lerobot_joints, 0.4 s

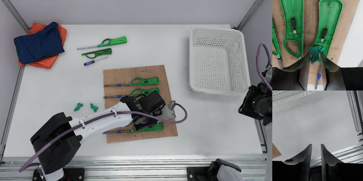R joints -22 65 62 -57 1 0, 226 -400 185, 45 -20 -87, -40 -92 0, 20. L joints -58 111 78 -39 5 21, 212 -24 41, 7 -31 -95, -98 -20 0, 15. Camera 10 10 870, 39 -2 -92, -1 -100 1
{"right_j1.pos": -22.3, "right_j2.pos": 64.7, "right_j3.pos": 61.8, "right_j4.pos": -57.5, "right_j5.pos": 0.6, "right_j6.pos": 0.3, "right_grip.pos": 22, "left_j1.pos": -57.6, "left_j2.pos": 111.4, "left_j3.pos": 78.1, "left_j4.pos": -39.1, "left_j5.pos": 5.4, "left_j6.pos": 20.6, "left_grip.pos": 17}

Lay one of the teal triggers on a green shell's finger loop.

{"right_j1.pos": -22.3, "right_j2.pos": 64.7, "right_j3.pos": 61.8, "right_j4.pos": -57.5, "right_j5.pos": 0.6, "right_j6.pos": 0.3, "right_grip.pos": 21, "left_j1.pos": -57.1, "left_j2.pos": 111.8, "left_j3.pos": 75.5, "left_j4.pos": -37.3, "left_j5.pos": 6.8, "left_j6.pos": 21.7, "left_grip.pos": 0}
